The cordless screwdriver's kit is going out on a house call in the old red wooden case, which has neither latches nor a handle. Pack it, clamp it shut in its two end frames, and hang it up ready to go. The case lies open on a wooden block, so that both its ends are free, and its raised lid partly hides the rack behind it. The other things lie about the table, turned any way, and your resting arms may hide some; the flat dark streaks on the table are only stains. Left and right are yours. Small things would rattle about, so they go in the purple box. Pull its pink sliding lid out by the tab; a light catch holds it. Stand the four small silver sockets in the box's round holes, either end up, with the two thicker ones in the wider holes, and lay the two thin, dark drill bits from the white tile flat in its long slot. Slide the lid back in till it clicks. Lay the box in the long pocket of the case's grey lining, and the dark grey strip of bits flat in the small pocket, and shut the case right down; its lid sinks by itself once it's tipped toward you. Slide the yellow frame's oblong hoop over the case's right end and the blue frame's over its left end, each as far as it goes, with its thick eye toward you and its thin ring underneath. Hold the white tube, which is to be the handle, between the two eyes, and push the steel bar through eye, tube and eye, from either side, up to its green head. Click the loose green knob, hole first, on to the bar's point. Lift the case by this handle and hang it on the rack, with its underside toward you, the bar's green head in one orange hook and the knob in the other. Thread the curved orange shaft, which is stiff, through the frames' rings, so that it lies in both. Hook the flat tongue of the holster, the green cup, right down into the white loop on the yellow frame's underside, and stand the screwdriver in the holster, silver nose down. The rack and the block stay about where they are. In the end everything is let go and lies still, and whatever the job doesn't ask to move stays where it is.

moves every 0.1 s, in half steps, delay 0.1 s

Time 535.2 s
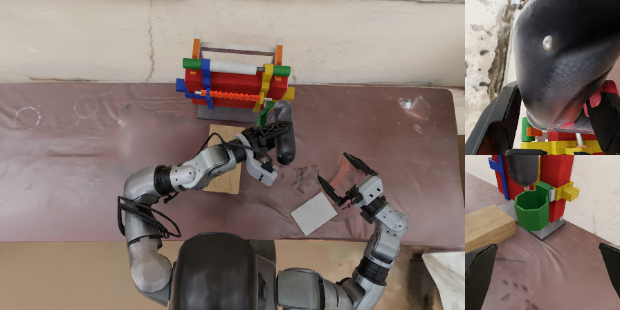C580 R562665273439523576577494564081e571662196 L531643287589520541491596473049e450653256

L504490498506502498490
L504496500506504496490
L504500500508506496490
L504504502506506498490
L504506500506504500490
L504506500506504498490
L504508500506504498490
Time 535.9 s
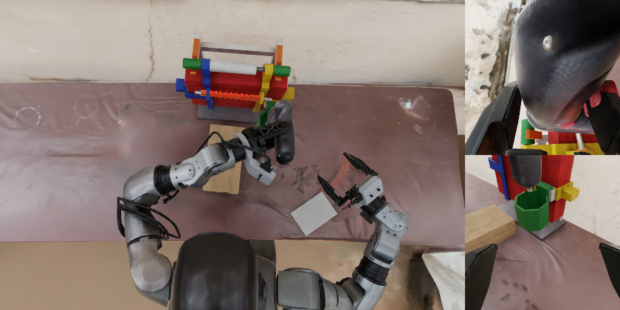C580 R562665273439523576577494564081e571662196 L531645287590518539491597476049e450654255

L502506502504504498490
L502504500504504498490
L502506500
L504508500
L504502500
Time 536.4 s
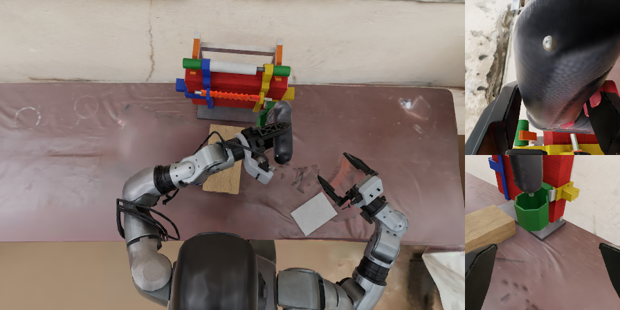C580 R562665273439523576577494564081e571662196 L531648288591517538491597478049e449655254

L504502500
L504504500
L504508500
L504508500
L504506498
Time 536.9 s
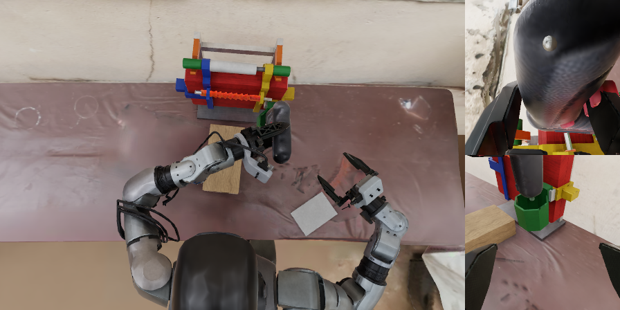C580 R562665273439523576577494564081e571662196 L531650289591517538491597478049e449656254

L504506498
L504506498
L504506500
L504506500
L504506500
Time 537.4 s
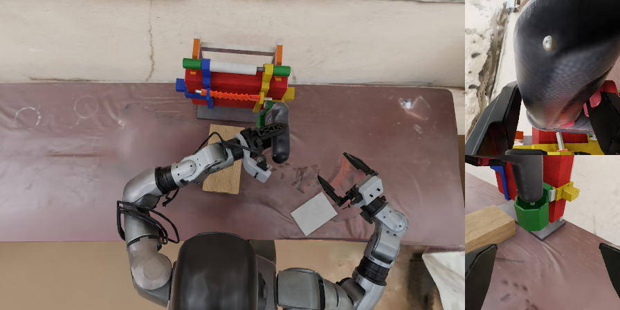C580 R562665273439523576577494564081e571662196 L531653289591517538491597478049e448658253

L504506498
L506506498
L506506498
L506508498
L504506498
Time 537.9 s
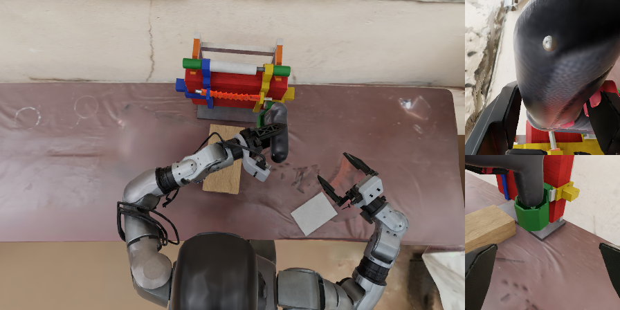C580 R562665273439523576577494564081e571662196 L531656290591517538491597478049e448659253

L506506498
L506506498
L506506498
L506506498
L506506498
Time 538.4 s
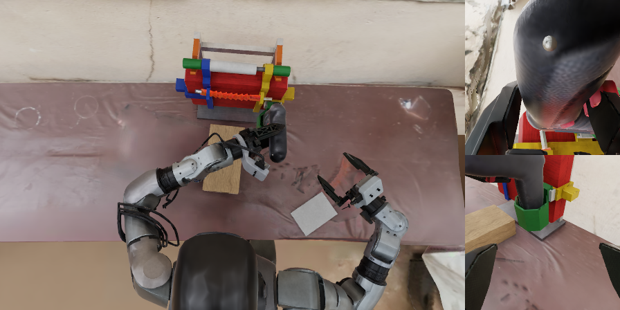C580 R562665273439523576577494564081e571662196 L531660291591517538491597478049e448660252

L506506496
L506506496
L506506496
L506506498
L506506498
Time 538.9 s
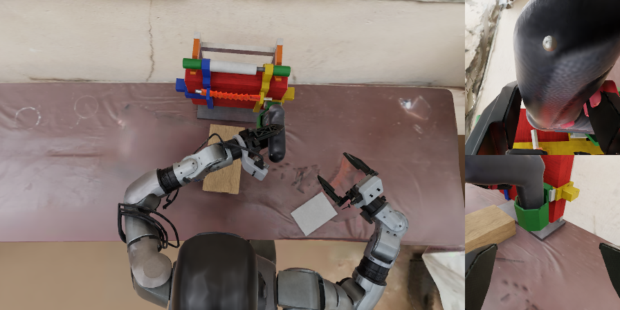C580 R562665273439523576577494564081e571662196 L530663291591517538491597478049e448661252

L506506498
L506506496
L506506496
L508506496
L508506496
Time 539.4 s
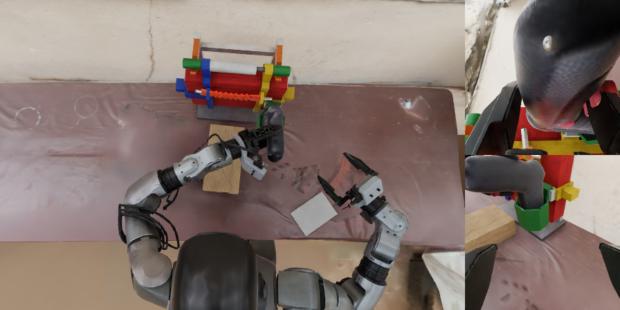C580 R562665273439523576577494564081e571662196 L530666292591517538491597478049e448662251

L506506498
L506508498
L506510496
L506508494
L506506492
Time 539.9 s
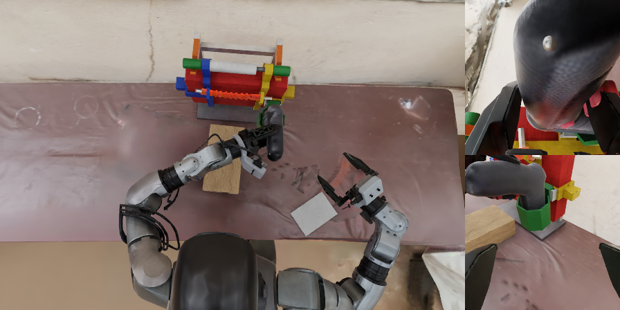C580 R562665273439523576577494564081e571662196 L530667293591515539492598480049e449662251

L506506492
L508506492
L508506492
L506506492
L506504492
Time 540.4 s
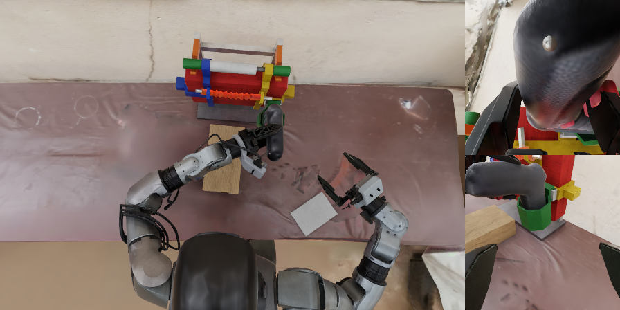C580 R562665273439523576577494564081e571662196 L530667293591515539492598480049e449662251

L506504492
L506506492
L506504492
L506504492
L506504492
L506504492
L506504492
L506504492
L506504492
L504504494
L504504494
L502504494
L502504494
L504504494
L502504496
L502504498
L502504498
L502504498
L502504498500502500534
L502504496500502500534
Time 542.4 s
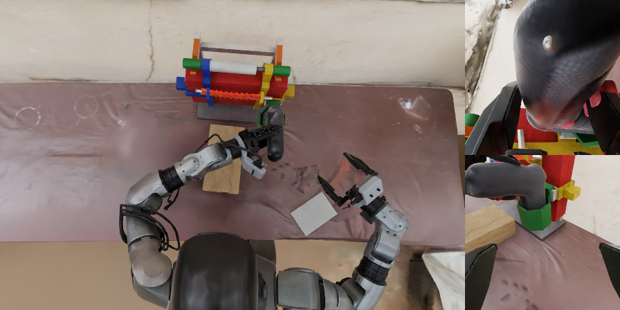C580 R562665273439523576577494564081e571662196 L531667292591515538492598480051e449663251

L500502498500500500528
L496496504500498500509
L496498506
L496498506
L496496508
